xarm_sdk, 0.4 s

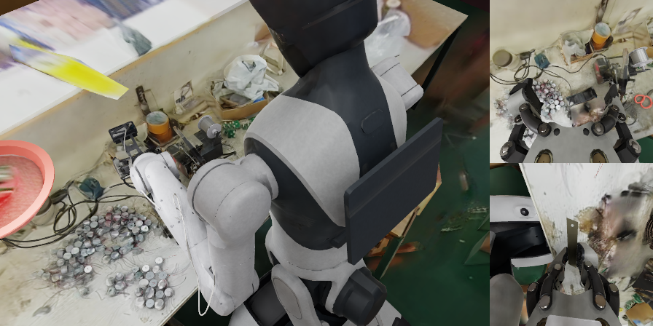R 194 166 69, 7 22 -97, 100 0 7, 16. L 451 234 262, 80 -13 -59, -15 -99 2, 121. Camera -304 467 1132, 47 -41 -78, -66 -76 0
right.set_servo_cartesian([193.8, 166.1, 69.4, 175.9, -12.8, 90.7])
right.set_gripper_position(112)
left.set_servo_cartesian([450.9, 234.0, 261.8, 178.0, -53.9, -7.1])
left.set_gripper_position(850)

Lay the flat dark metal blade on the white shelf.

right.set_servo_cartesian([241.0, 80.6, 141.3, 166.4, -13.4, 93.3])
right.set_gripper_position(0)
